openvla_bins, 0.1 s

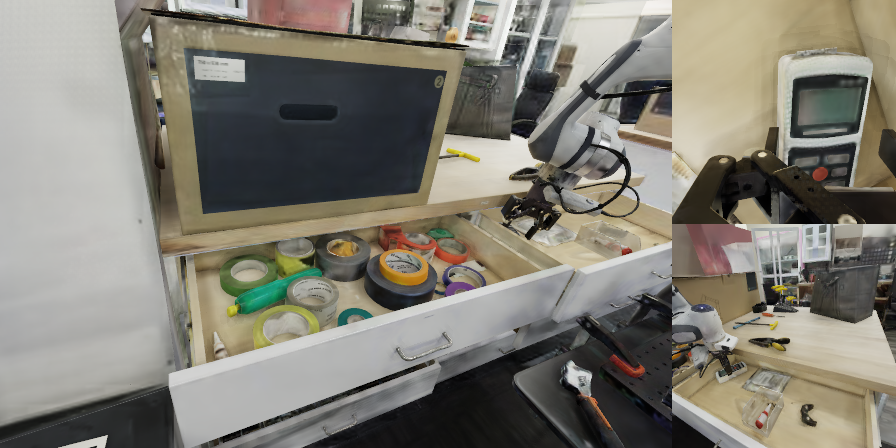R 506 26 919, -30 80 52, -95 -29 -10, 75. Camera 313, 9 -87 -48

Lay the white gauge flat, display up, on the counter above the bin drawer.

128 129 128 128 128 129 218
